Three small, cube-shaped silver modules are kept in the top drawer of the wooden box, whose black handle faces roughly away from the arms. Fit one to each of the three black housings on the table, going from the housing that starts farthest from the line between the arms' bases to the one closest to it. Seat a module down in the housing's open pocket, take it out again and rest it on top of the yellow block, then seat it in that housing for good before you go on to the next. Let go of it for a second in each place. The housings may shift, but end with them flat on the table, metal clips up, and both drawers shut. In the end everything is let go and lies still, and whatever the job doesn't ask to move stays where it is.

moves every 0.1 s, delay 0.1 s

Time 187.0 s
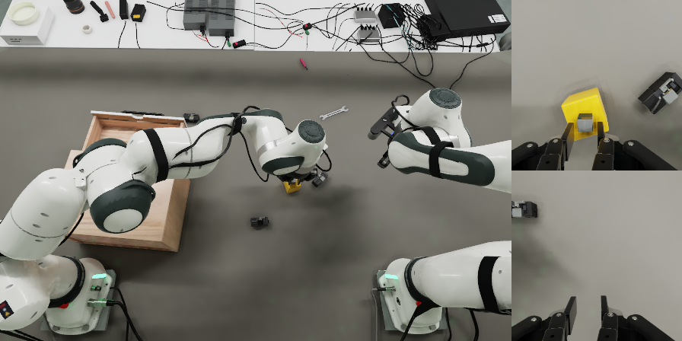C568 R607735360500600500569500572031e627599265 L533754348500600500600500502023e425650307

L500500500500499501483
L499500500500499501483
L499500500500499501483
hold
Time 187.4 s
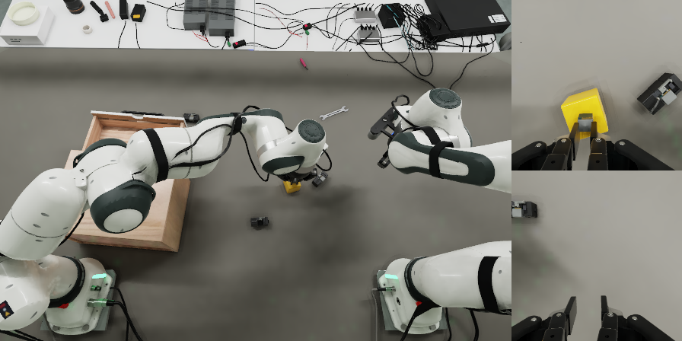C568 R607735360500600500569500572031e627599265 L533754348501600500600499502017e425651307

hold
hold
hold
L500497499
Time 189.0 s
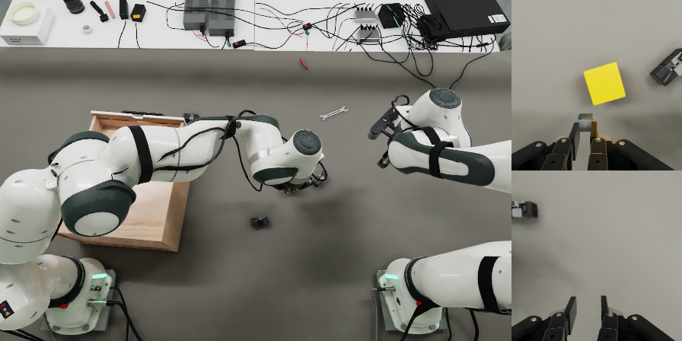C568 R607735360500600500569500572031e627599265 L526748337499600501600501503017e420637303

L454499455
L456498458
L455499458
L456500459
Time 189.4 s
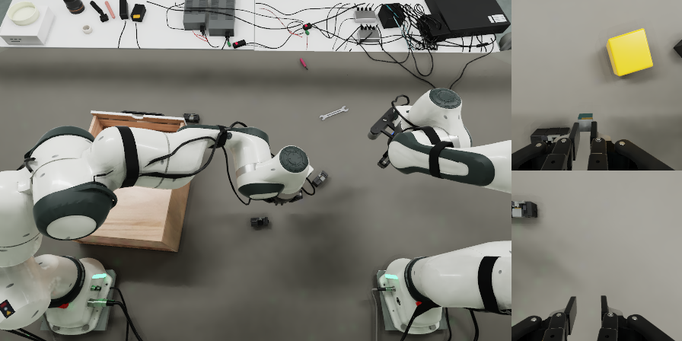C568 R607735360500600500569500572031e627599265 L517750325498600501600502503017e415628300

L462499466
L464501470
L467502474
L470503476
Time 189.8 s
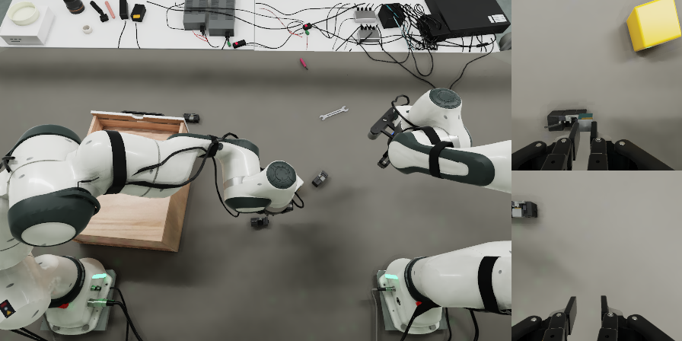C568 R607735360500600500569500572031e627599265 L511751318498600501600502502017e411623297

L475502481498499498490
L478503484
L481504487
L482504489
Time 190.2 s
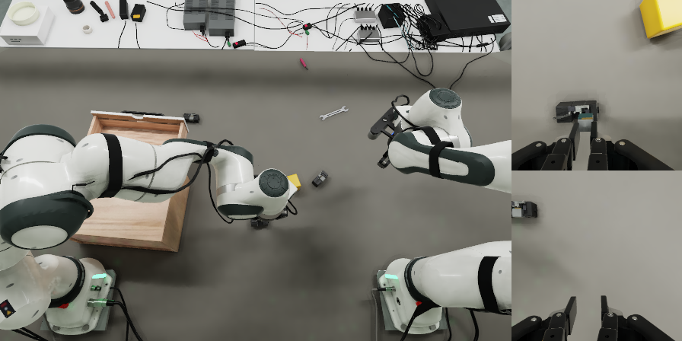C568 R607735360500600500569500572031e627599265 L507753314498600501600502502017e410621296

L482504489
L484503491
L485503493
L487504494
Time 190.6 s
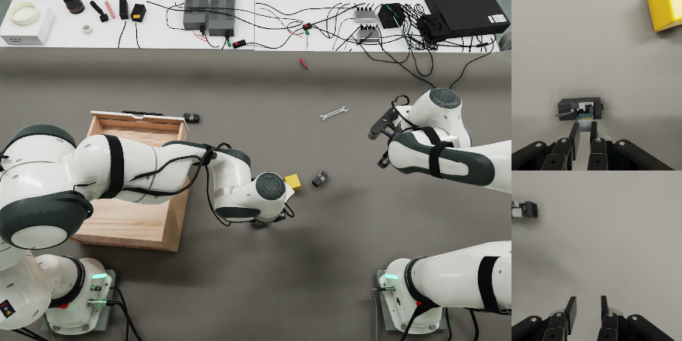C568 R607735360500600500569500572031e627599265 L505755312499600500600501502017e410621296

L488506495
L488505496
L489504497
L489503497
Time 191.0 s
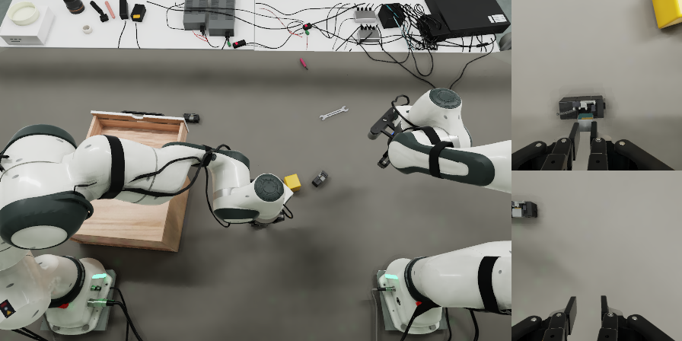C568 R607735360500600500569500572031e627599265 L505756312499600500600501503016e410621296

L490502498
L490502498
L490502498
L490501498
L491499498
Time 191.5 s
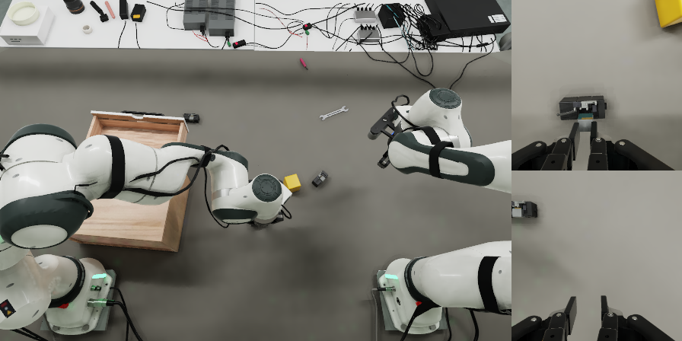C568 R607735360500600500569500572031e627599265 L504758311500600499600500503016e410621296

L494496498
L497494498
L499494498
L500496499
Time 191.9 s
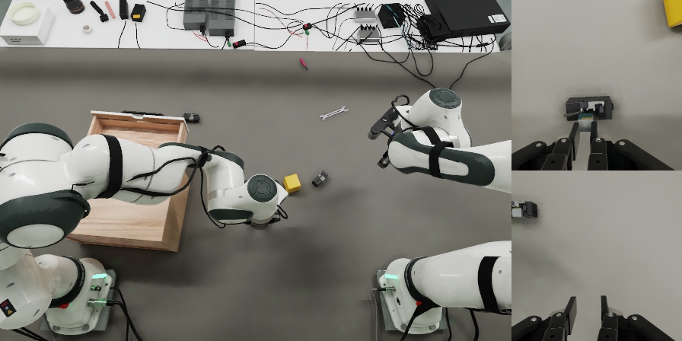C568 R607735360500600500569500572031e627599265 L502758311500600500600500503016e409620296

hold
hold
L500503500
L501503500
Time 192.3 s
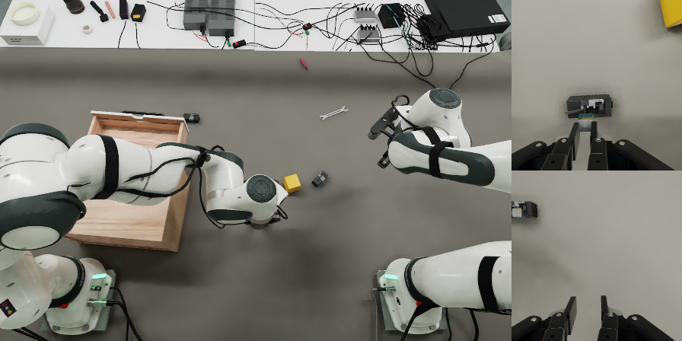C568 R607735360500600500569500572031e627599265 L502756311500600500600500503016e408619296

L501502499
L501502499
L501502499
L501502499
L501502500
L502502500
L502502500
L502501500
L503500500
L503500501
L503499501
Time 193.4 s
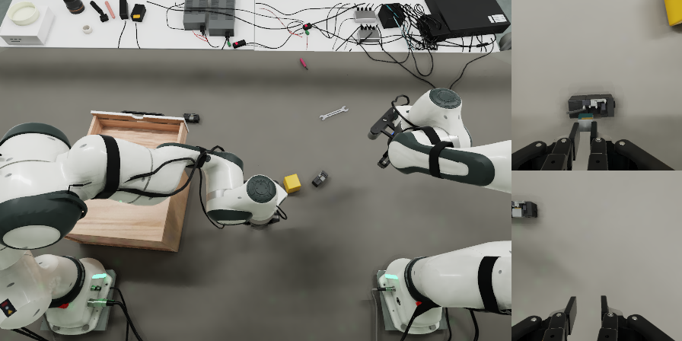C568 R607735360500600500569500572031e627599265 L502757311500600500600500503016e408619296

L502500501
hold
hold
hold
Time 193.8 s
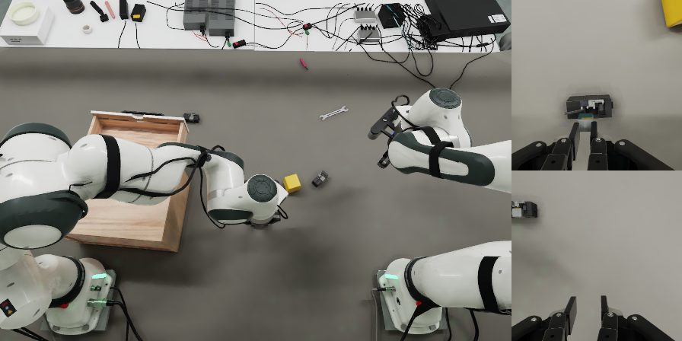C568 R607735360500600500569500572031e627599265 L502757311500600500600500503016e408619296

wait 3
L502501500500499500490
L503502500500498500490
L504504500500497500490
L505505500500497500490
L504506500
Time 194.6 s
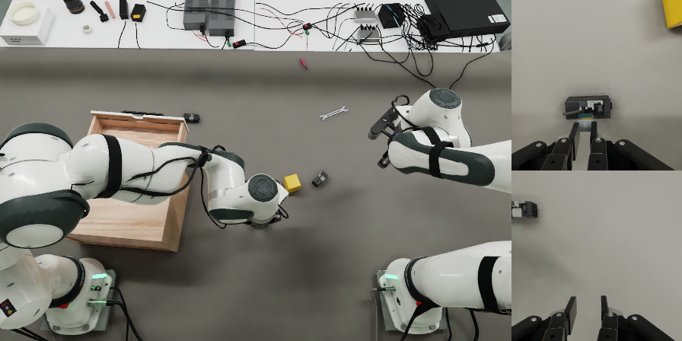C568 R607735360500600500569500572031e627599265 L503757311500600499600500505016e409620296

L504506500
L503506499
L502505500
L502504500
